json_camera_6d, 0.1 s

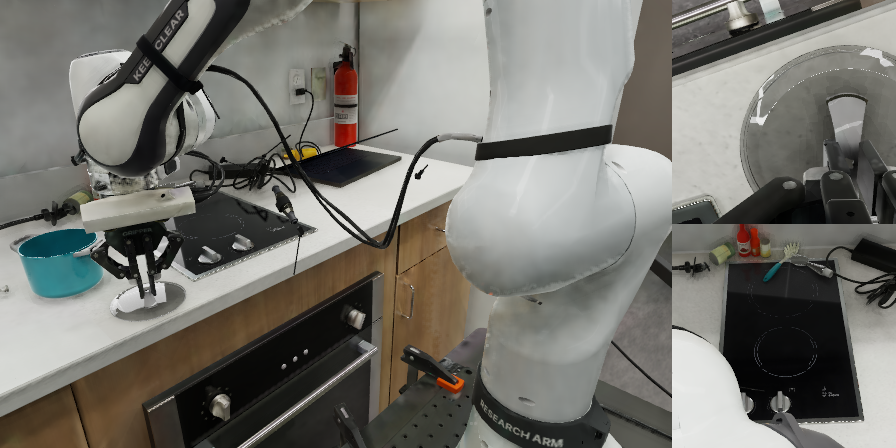R -297 101 707, 0 92 40, -88 19 -43, 12. Camera 587, 0 -92 -39
{"arm": {"position": [-0.297, 0.101, 0.707], "rotation": [0.469, 0.349, -0.811, -0.883, 0.187, -0.430], "gripper": 0.012}}

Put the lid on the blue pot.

{"arm": {"position": [-0.297, 0.091, 0.703], "rotation": [0.469, 0.342, -0.814, -0.883, 0.187, -0.430], "gripper": 0.000}}
